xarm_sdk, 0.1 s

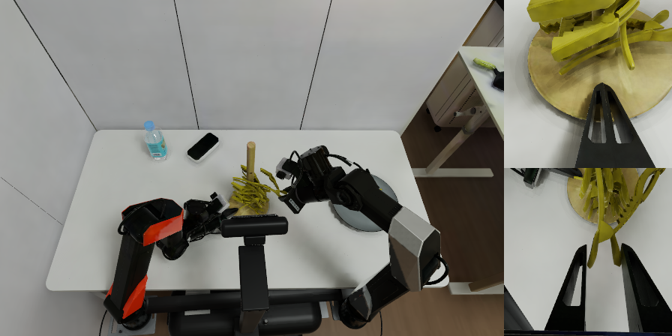R 245 -106 199, 31 53 -79, 83 -55 -4, 23. L 285 37 15, 54 -76 -37, -82 -57 -2, 0. Camera -151 5 953, 54 -2 -84, -1 -100 2
right.set_servo_cartesian([245.3, -106.1, 199.0, -176.9, -38.0, 54.5])
right.set_gripper_position(207)
left.set_servo_cartesian([284.7, 36.6, 15.3, -177.2, -68.2, -57.5])
left.set_gripper_position(0)

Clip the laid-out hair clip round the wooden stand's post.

right.set_servo_cartesian([246.1, -105.4, 203.0, -177.0, -39.1, 54.4])
right.set_gripper_position(0)
left.set_servo_cartesian([278.9, 42.2, -4.7, -180.2, -64.0, -54.8])
